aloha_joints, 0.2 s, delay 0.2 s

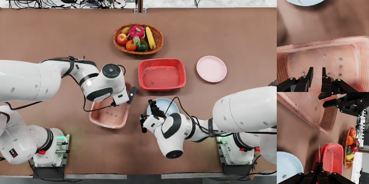R joints 73 8 13 -142 -86 127 53, 190 -46 136, 79 21 -58, 56 15 82, 4. L joints -52 1 -10 -145 0 146 49, 212 131 110, -3 1 -100, -92 39 3, 22. Camera -89 23 1049, 35 0 -94, -1 -100 0
[-0.906, 0.022, -0.177, -2.539, 0.000, 2.542, 0.858, 0.25, 1.266, 0.146, 0.235, -2.481, -1.502, 2.222, 0.923, 0.05]

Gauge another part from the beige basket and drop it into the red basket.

[-0.925, -0.132, -0.207, -2.765, -0.023, 2.641, 1.045, 0.24, 1.266, 0.146, 0.235, -2.481, -1.502, 2.222, 0.921, 0.00]
